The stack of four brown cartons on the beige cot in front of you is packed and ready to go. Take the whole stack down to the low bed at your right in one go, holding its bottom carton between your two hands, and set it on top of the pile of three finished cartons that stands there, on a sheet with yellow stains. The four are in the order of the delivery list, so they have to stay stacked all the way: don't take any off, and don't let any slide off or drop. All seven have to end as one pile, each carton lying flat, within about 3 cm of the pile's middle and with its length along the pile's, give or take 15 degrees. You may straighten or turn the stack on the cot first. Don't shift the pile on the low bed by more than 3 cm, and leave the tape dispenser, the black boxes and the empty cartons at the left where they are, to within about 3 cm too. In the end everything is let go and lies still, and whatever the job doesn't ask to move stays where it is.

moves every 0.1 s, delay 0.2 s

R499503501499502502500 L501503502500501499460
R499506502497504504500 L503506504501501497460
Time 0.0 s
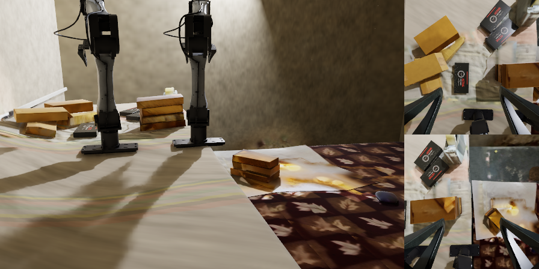C514 R494509614492588546598499520098 L389512590490590542597500524098

R497511504495508507500 L506512508501502495460
R495516505492511510500 L509514511503503493460
R494519505490514513500 L513518513504505490460
R493521506490516515500 L516519514504505488473
R493522505489518516500 L519519513505506488489
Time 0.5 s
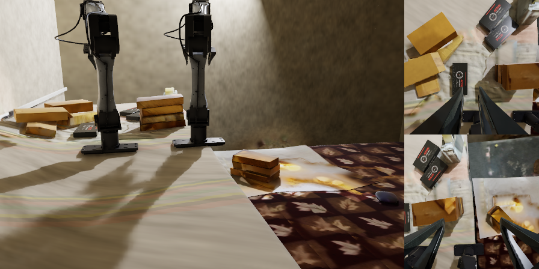C514 R493512615491590542599504513098 L390517593493591541597497522019

R493521504489519516500 L520518513506506487500
R492520505489520516500 L521518511506506487500
R492519505489520516500 L521517510506505487500
R492519505488521515500 L522516509506505487500
R493519505488521515500 L522517509506505486500
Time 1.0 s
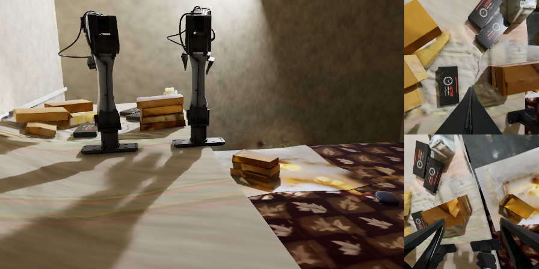C514 R491521617483594530597521490098 L394528598508590543597484517000

R493519504488521514500 L522517508506505486500
R493519504488521514500 L523517507506505486500
R492519504487521513500 L523517505506504486500
R493519504487521513500 L523517504506504486500
R493519503487521512500 L523517503506504486500
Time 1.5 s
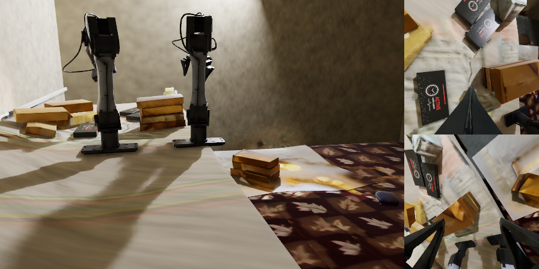C514 R490528618476595521589530465098 L399538601521587545595471511000

R494518503487521512500 L524516503506504486500
R493518503486521512500 L524516501505504486500
R493519503486521511500 L524516501505504486500
R493519502486521511500 L524517500505504487500
R494519502486521510500 L524517499505504487500
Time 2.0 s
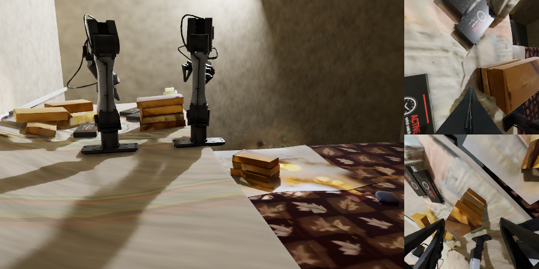C514 R488536618468594510571531437098 L405551602535581548590457506000

R494519502485521510500 L523518498504504487500
R494520502485521510500 L522519498504504487500
R494523502484521509500 L521520497503503488500
R494524501484521509500 L521523496501503488500
R495531501484521508500 L520523496501503489500
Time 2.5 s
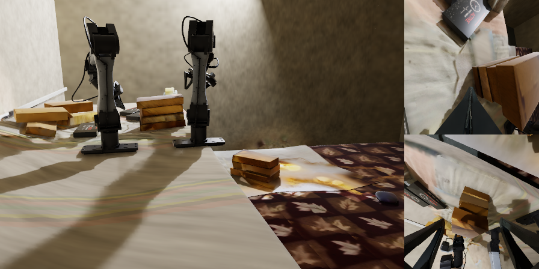C514 R486545618460591501550523416098 L411562601545574550585448500000

R496536501484521508500 L519524496501503490500
R496541501486517507500 L516521496500502492500
R497542500489513506500 L514518496500502493500
R497539499492510504500 L512514498500501494500
R498527498494507503500 L510508499500501494500
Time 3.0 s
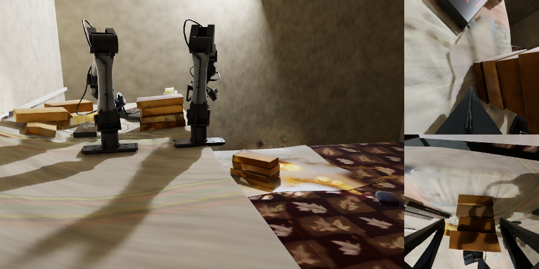C514 R485559619453588494528509405098 L416573600551570550582442498000

R498522498496505503500 L510507499500501495500
R499521499498503503500 L508506500501501495500
R499521498498502503500 L508506499500501495500
R499519498498502502500 L508505498500501495500
R498515499498502502500 L508503500501501496500
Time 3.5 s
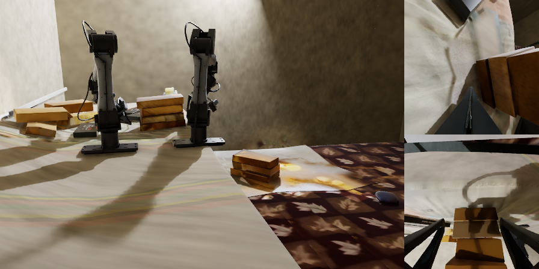C514 R485571619451587493523505403098 L417578600552569550581441498000

R498511499498502502500 L508501500501501496500
R495507498 L510500500500501496500
R493505497 L512498501500501496500
R491504497 L513498502500501496500
R489502496 L512498503500500496500
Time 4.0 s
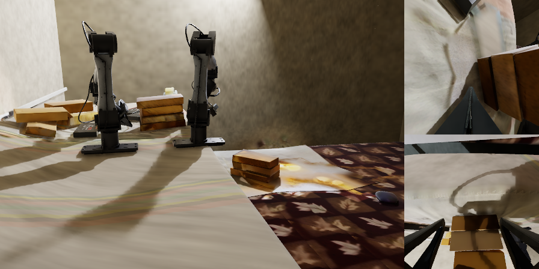C514 R485575618451587493522504402098 L419580599552569550581441497000

R489501497 L510498502500500497500
R491499498 L507498501
R494497500 L505498501
R494497500 L503498501
R494497500 L503498501
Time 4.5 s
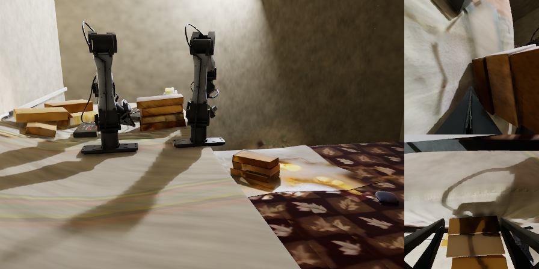C514 R483577617450586492520503402098 L422580600554568549579439497000

R494497500 L502498501
R496497500 L502498501
R498497501 L502498500
R499497501 L502499500
R499497501 L502499500
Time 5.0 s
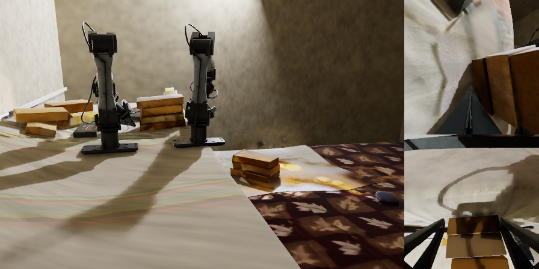C514 R482577617449586492520502402098 L422580600554568549579439498000

L502498500
L502498500
L501498500
hold
hold
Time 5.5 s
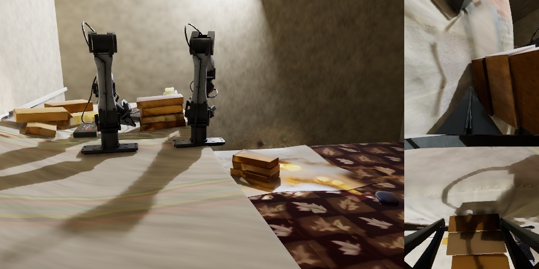C514 R482576617449586493520504402098 L422580600554568549579439498000

hold
hold
hold
R499500498502500500472 L505501501502500500500
R497500496503500500472 L509502502503500500500
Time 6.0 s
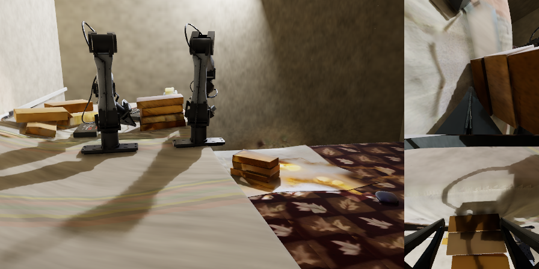C514 R482576617449586493520504402098 L423580600555567549579438497000

R496499495502500500487 L509503501
R494499496 L508502501
R493500497 L507500502
R494501497 L505501502
R494500497499500501500 L504500501500498500500
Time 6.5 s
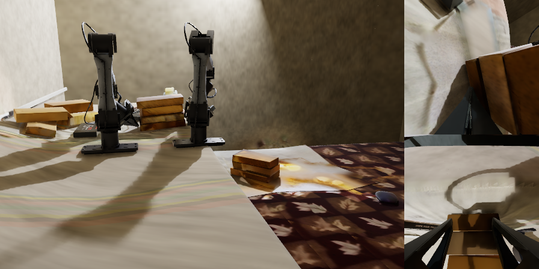C514 R480576616449586495521507402071 L426580601556565551578438494000

R493499497499500502500 L506498501501500499500
R493499497 L507497500
R493499497499500503500 L508496500501502498500
R492499497498500504500 L508496500501503498500
R492499497498500504500 L508496500501503498500
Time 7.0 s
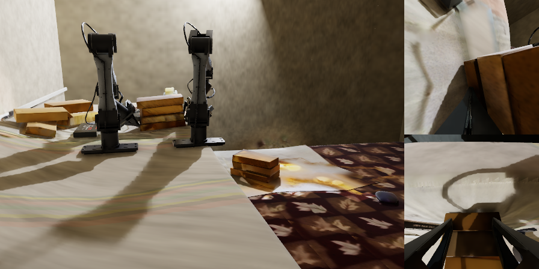C514 R479576616449586495521507402071 L427581601555566552578438495000

R493499497498500504500 L508496500501503498500
R493499497498500504500 L508496500501503498500
R493499497498500504500 L508495500501503498500
R493499497498500504500 L508496500501503498500
R493499498499500503500 L508496500501503497500
R493499498499500503500 L508496500501503497500
R493499498499500503500 L507496500501503497500
R494499498499500503500 L507496500501503497500
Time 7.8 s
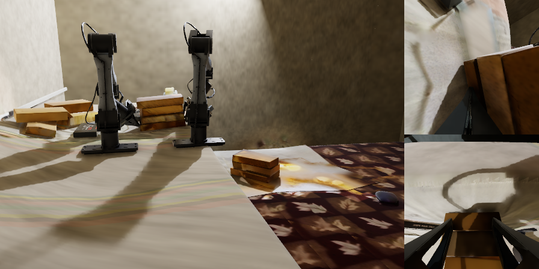C514 R479576616449586495521507402070 L427581601555566552579438496000

R494499498499500503500 L507496500501503497500
R494499498499500503500 L507496500501503497500
R494499499 L507496500501503497500
R494499499 L507496500501503497500
R495499499 L507496500501503497500
R495499499 L507496500501503497500
R494499499 L507496500501503497500
R494499499 L507496500501503497500
R495499499 L507496500501503497500
R495499499 L507496500501503497500
R484496494497500507500 L516490499503506493500
R474494490496499512500 L524483498504510489500
R469484493496500516500 L530468504508513486500
R465473497497500520500 L536452510511517483500
R468462497498501522500 L541439509512519482500
R471451499501501523500 L546427508514521480500
R485446495503505524500 L560421507514525480500
R496445491505508524500 L572420506513528479500
R508455487504511524500 L585428504510532479500
R513465486503513523500 L591436501507534479500
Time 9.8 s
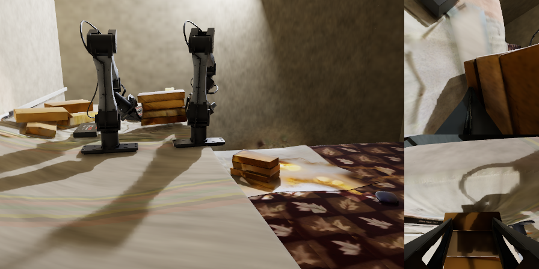C514 R481571614447585495516504401070 L429575602555568548579439495000

R518474488503514522500 L596444498504535479500
R521479490503514520500 L599450494502536479500
R523482491503514519500 L601453490500536478500
R524484491503514517500 L603454486498536477500
R526486493504514516500 L606456482497536477500
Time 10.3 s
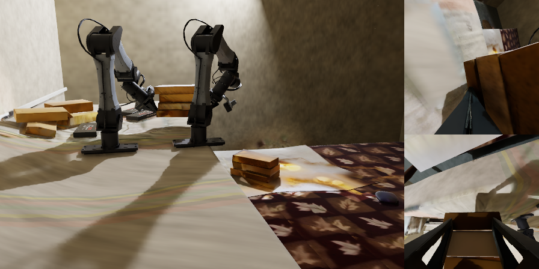C514 R504564605444582508490503401070 L451565607563570533578442476000

R527487495505514516500 L608456479497536476500
R529488496506514515500 L611457474497536476500
R530489496507514514500 L613458470496536476500
R533491497507514514500 L615460465495536476500
R535492498507514513500 L617461461494535476500
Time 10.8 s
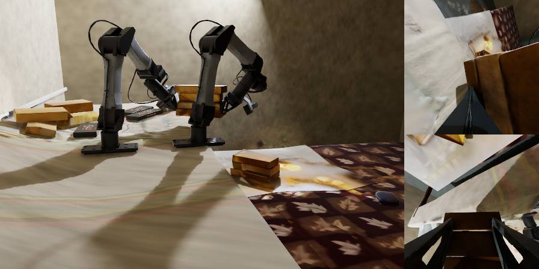C514 R527564596446582519467500406070 L476565611567572516571443460000

R537496499507513513500 L618465456493534477500
R537499500507513513500 L617468452492534478500
R537506502507512512500 L615474449492533479500
R537511504507511511500 L612480446492532480500
R536520506507509510500 L608488444492530481500
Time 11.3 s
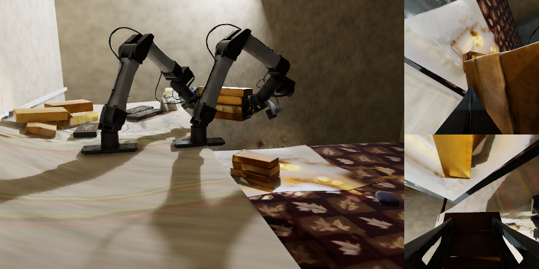C514 R553567588451582530448500414070 L505568613570572502561442446000

R535528507507508509500 L605495442492529481500
R529538508507507509500 L598506442492528482500
R524546509507506509500 L592513442493527482500
R514549511506505510500 L582517443493525483500
R507550512506503510500 L573519443493523483500
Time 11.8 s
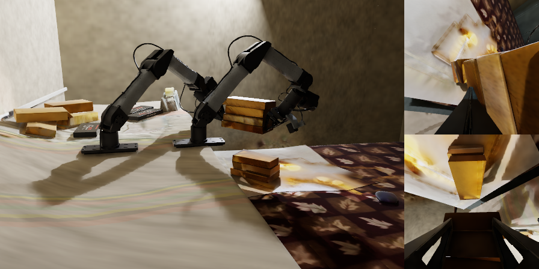C514 R574579583456582536438500421070 L530579614570571494554442439000

R498546514506502510500 L563515444493522484500
R493543514506501510500 L557512444493521484500
R487534515506501510500 L552504445493520484500
R484528515506500510500 L549498445493520484500
R482517516506500510500 L546486445493519484500
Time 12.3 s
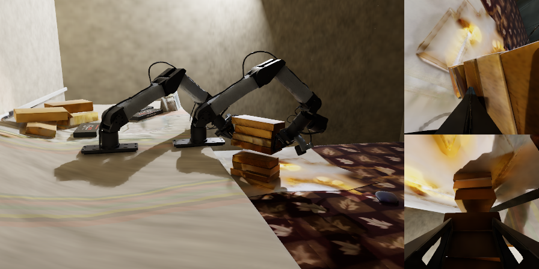C514 R584602580457582538434500425070 L542601614570571490550442436000

R481510516506500510500 L545478445493519484500
R483509513505499508500 L540478451494517486500
R485511511503499507500 L536483456495515488500
R486511510502498505500 L521494466494511493500
R486509509501497504500 L506504476494506498500
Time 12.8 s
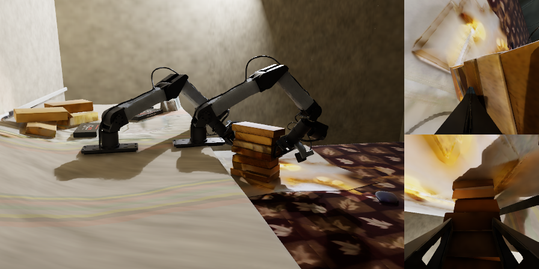C514 R585610580458582538434500425070 L543610614570571489550442436000

R491507504499497502500 L501507485496503501500
R497507500498497500500 L495512493497500503500
R497506500498497500500 L496511493497501502500
R496506500498497500500 L496510492497501502500
R496506500498497500500 L497510492498501502500
R496506500498497500500 L497510492497501502500
R496506500498497501500 L497510492498501502500
R495506500498497501500 L497510492498501502500
R496506500498497501500 L497510492498501502500
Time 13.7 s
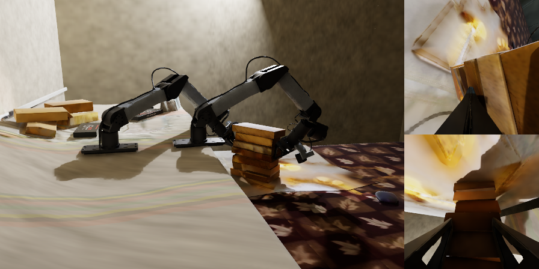C514 R585611580458583538434501425070 L542611614569571489550442436000

R496506500498497501500 L498509493
R496506499498497501500 L499507494
R496506499498497501500 L500505495
R496506499498497501500 L500505495
R496506499498497501500 L500505496
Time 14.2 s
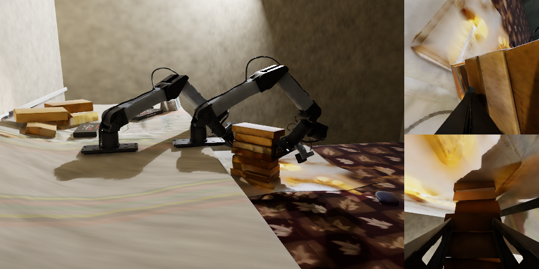C514 R585611581458583538434501425070 L541612613568572489551442437000

R496506499498498501500 L500504496
R496506499498498501500 L500504496
R496506499498498501500 L500503496
R496506499498498501500 L500503497
R496506499498498501500 L501503497
R496506499498498501500 L501503497
R496506499498498501500 L501503497
R496506499498498501500 L501503497
R496506499498498501500 L501502498
R496506499498498501500 L500502498
R496506499498498501500 L501502498
R496506499498498501500 L501502498
R496506499498498501500 L501502498
R496506499498498501500 L501502498
R496506499498498501500 L501502498
R506506492497498499500 L492505506500498501500
R515506485496498498500 L484507515501497503500
R519500483497497498500 L482499514501498502500
R520497478497498499500 L483489517501499500500
R520485476497498498500 L484474517
R519477477497498497500 L485458519502499498500
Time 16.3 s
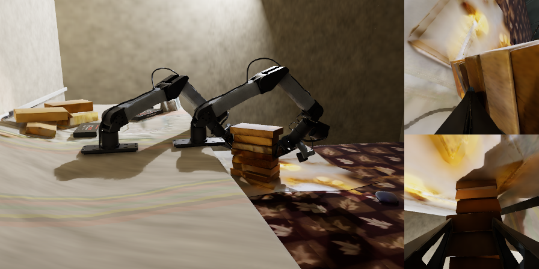C514 R587609582456581539434500425070 L540613611567573486551441437000

R519475475496498496500 L491443529507497496500
R517485476495498494500 L497438539511496494500
R516495476495498493500 L499442543513495493500
R515488476495498494500 L498439544513494493500
R515488476495498494500 L498442544513494493500
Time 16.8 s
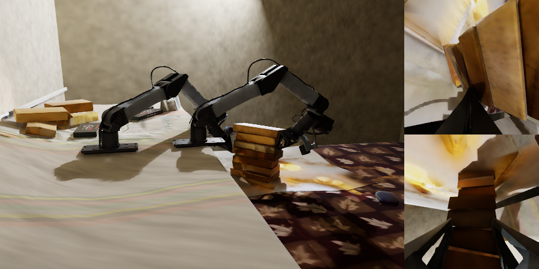C514 R588601582453579540435499424070 L536613604563574475551437442000

R517491476495498493500 L498443545513494493500
R516495476495498492500 L498449545514494494500
R515496476495499493500 L497454544513493494500
R515496476495499493500 L497454545513493494500
R515496476495499493500 L497454545513493494500
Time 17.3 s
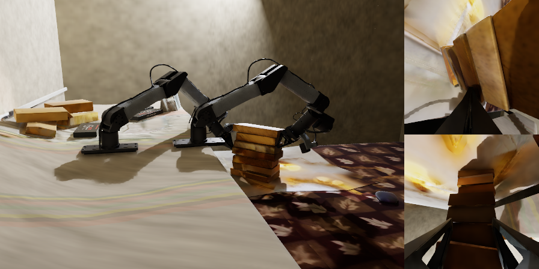C514 R588598582452578540435499424070 L537610604563573475550436441000

R514497478495498493500 L498458540513494495500
R509497484495497494500 L496468535511494497500
R505497492496497496500 L494484527507495499500
R504497497497498497500 L496497514504497501500
R503498499 L498504504
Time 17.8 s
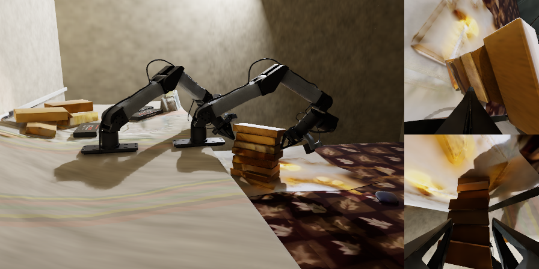C514 R591598576455581538435499424070 L537598612568571483548439437000

L500504500
L501504498
L501503498
L501503497
L501503498
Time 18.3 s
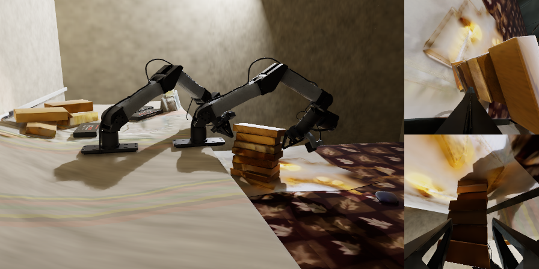C514 R592598575456583535436499423070 L536597615568572487550441436000

L501503498
L501503498
L501503498
L500504498
L500504498
L499504498
L499504498
L499504498
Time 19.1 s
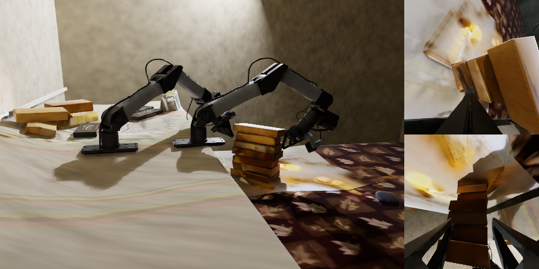C514 R592598575456583535436499423070 L537597615568572487550441436000

L499504498
L499504498
L499504498
L499504498
L499504499
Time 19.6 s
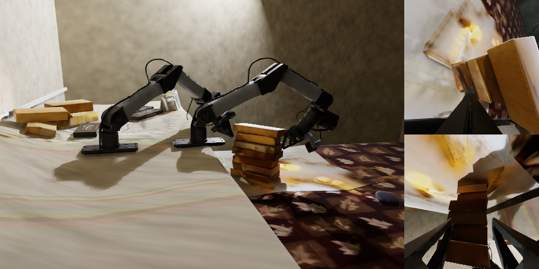C514 R592598575456583535436499423070 L537597616568572487550441436000

L499504499
L499504498
L499503498
L499504498
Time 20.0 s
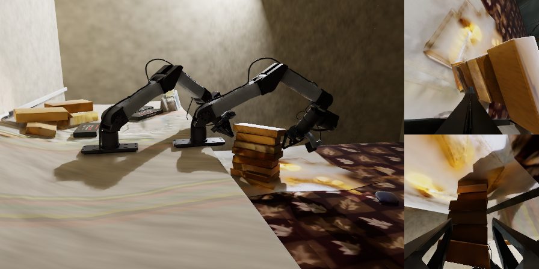C514 R592598575456583535436499423070 L537597616568572487550441436000

done
